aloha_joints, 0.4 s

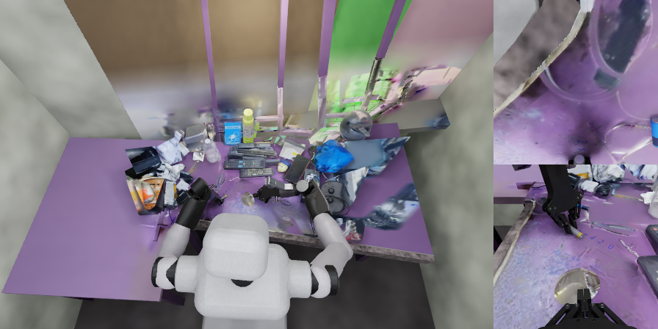R joints 31 29 -43 -61 17 -6 65, 443 -30 39, 3 88 -48, 100 -3 0, 0. L joints -14 18 18 -95 -134 -60 76, 424 143 13, 25 -28 -93, 75 66 0, 13. Camera -127 -18 1342, 50 3 -87, 5 -100 0
[-0.238, 0.319, 0.318, -1.658, -2.333, -1.050, 1.325, 0.18, 0.547, 0.505, -0.754, -1.067, 0.293, -0.097, 1.134, 0.00]

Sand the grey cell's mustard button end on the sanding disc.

[-0.234, 0.315, 0.315, -1.661, -2.330, -1.049, 1.324, 0.00, 0.547, 0.505, -0.754, -1.067, 0.293, -0.097, 1.134, 0.00]
